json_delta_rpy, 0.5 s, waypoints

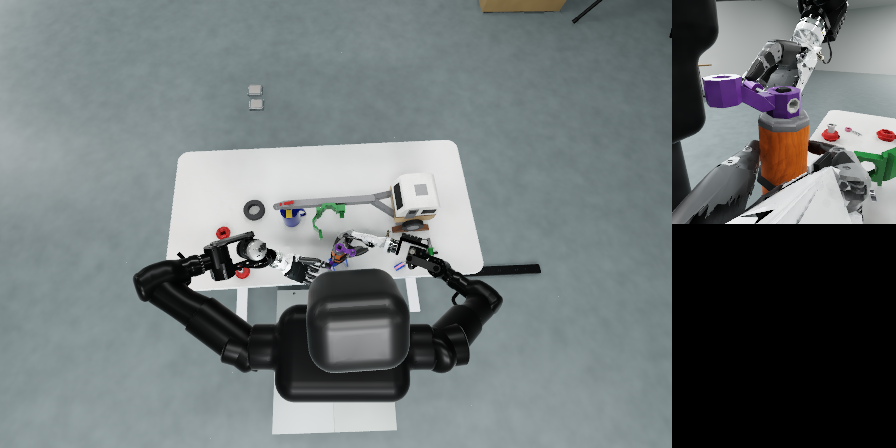R 291 5 169, -49 87 0, 87 49 1, 39, tips -17 114 200, -17 170 214, -29 117 165, -49 121 160, -70 124 156. L 232 33 211, 4 -100 -1, 0 1 -100, 12, tips 20 112 205, 22 157 209, 30 114 158, 51 119 153, 72 125 149. Camera 2 26 1207, 35 -1 -94, 0 -100 1

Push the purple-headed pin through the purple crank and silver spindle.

{"right": {"position": {"x": 0.0, "y": -0.2, "z": -0.2}, "grip": 0.00, "thumb": {"thumb_x": 0.0, "thumb_y": -0.2, "thumb_z": 0.0}, "index": {"index_x": 0.0, "index_y": 0.4, "index_z": 0.0}}, "left": {"position": {"x": 6.9, "y": -4.4, "z": 0.7}, "rotation": {"roll": -0.1, "pitch": 0.1, "yaw": 0.1}, "grip": 0.00, "thumb": {"thumb_x": 0.0, "thumb_y": -0.6, "thumb_z": 0.1}, "index": {"index_x": 0.0, "index_y": 0.2, "index_z": 0.0}, "middle": {"middle_x": -0.1, "middle_y": 0.0, "middle_z": -0.2}}}
